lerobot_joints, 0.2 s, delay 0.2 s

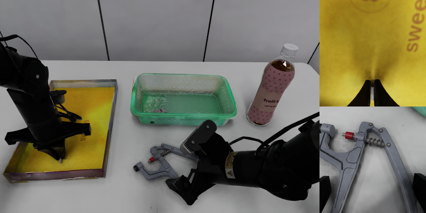R joints 36 111 -30 -19 -30 6, 275 -59 17, 44 54 -72, 77 -64 -1, 98. L joints -15 107 -57 2 43 -26, 305 229 23, -1 1 -100, 18 -98 -1, 3. Camera 15 2 445, 73 0 -68, 1 -100 1
{"right_j1.pos": 36.2, "right_j2.pos": 110.7, "right_j3.pos": -30.0, "right_j4.pos": -19.5, "right_j5.pos": -29.6, "right_j6.pos": 6.2, "right_grip.pos": 99, "left_j1.pos": -15.2, "left_j2.pos": 107.1, "left_j3.pos": -56.7, "left_j4.pos": 1.5, "left_j5.pos": 42.9, "left_j6.pos": -26.0, "left_grip.pos": 3}

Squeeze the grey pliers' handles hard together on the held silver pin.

{"right_j1.pos": 36.2, "right_j2.pos": 110.7, "right_j3.pos": -30.0, "right_j4.pos": -19.5, "right_j5.pos": -29.6, "right_j6.pos": 6.2, "right_grip.pos": 100, "left_j1.pos": -18.0, "left_j2.pos": 102.4, "left_j3.pos": -61.7, "left_j4.pos": 1.2, "left_j5.pos": 52.7, "left_j6.pos": -44.5, "left_grip.pos": 0}
